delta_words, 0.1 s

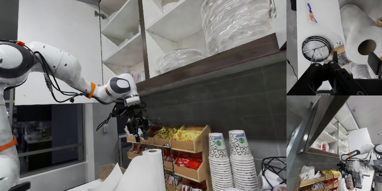R -15 101 744, 18 98 -12, 64 -2 77, 56. Camera 447, 1 -15 99, 100 9 0

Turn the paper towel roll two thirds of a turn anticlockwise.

R down 3 away 1 tipnear 1 tipleft 1 close 1
